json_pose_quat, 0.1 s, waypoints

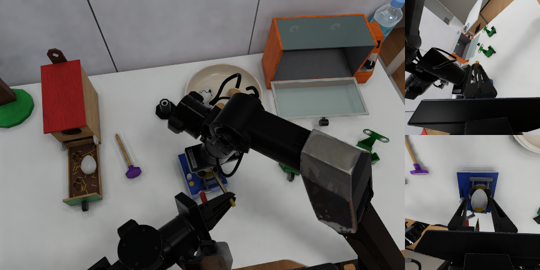R 312 -2 69, 16 14 -98, 16 -98 -12, 48. L 198 -18 170, 45 -88 -15, -63 -20 -75, 6. Camera 82 49 673, 44 -8 -89, -18 -98 0
{"right": {"position": [0.312, -0.002, 0.069], "rotation": [0.066, -0.991, -0.076, -0.084], "gripper": 0.048}, "left": {"position": [0.198, -0.018, 0.170], "rotation": [0.076, 0.423, -0.630, 0.647], "gripper": 0.006}}

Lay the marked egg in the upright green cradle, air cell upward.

{"right": {"position": [0.312, -0.002, 0.071], "rotation": [0.067, -0.991, -0.076, -0.085], "gripper": 0.025}, "left": {"position": [0.199, -0.017, 0.168], "rotation": [0.076, 0.424, -0.630, 0.646], "gripper": 0.000}}
